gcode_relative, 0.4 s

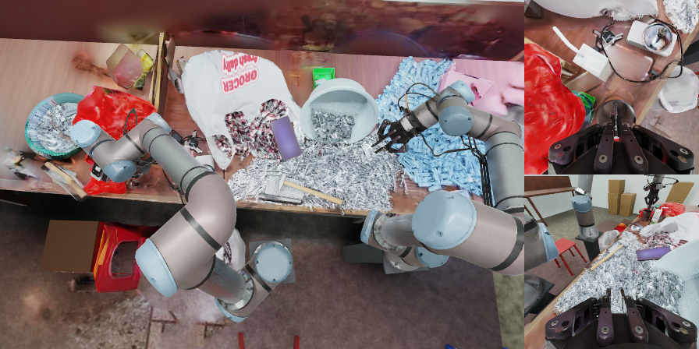R 362 -160 163, -23 60 -76, 93 36 0, 20. L 389 739 111, 0 0 -100, -93 -36 0, 6. Camera 10 283 1208, 27 -2 -96, -9 -100 0

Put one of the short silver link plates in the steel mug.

T1 G91 G1 X0.0 Y0.0 Z0.0 A0.0 B0.0 C0.0 S19.9
T2 G91 G1 X-0.1 Y-0.2 Z-24.6 A0.0 B0.0 C0.0 S4.1
